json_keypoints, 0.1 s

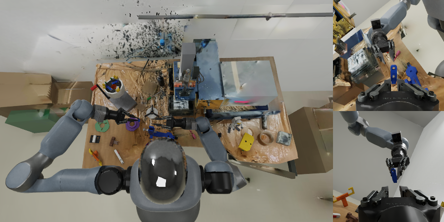R 320 73 241, 2 99 17, 90 -9 43, 24. L 328 164 266, 3 -80 -60, -81 34 -48, 13. Camera -16 -15 1283, 36 1 -93, -1 -100 -1
{"right": {"points": [316.8, -45.2, 221.3, 299.8, 75.1, 231.8, 339.7, 71.0, 250.8]}, "left": {"points": [324.8, 259.2, 338.5, 314.9, 169.1, 258.2, 341.7, 158.0, 274.1]}}

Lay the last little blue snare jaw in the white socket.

{"right": {"points": [316.7, -45.5, 221.3, 299.4, 75.0, 231.4, 340.0, 70.7, 250.8]}, "left": {"points": [331.2, 263.9, 351.8, 326.3, 177.2, 268.4, 341.8, 169.3, 278.1]}}
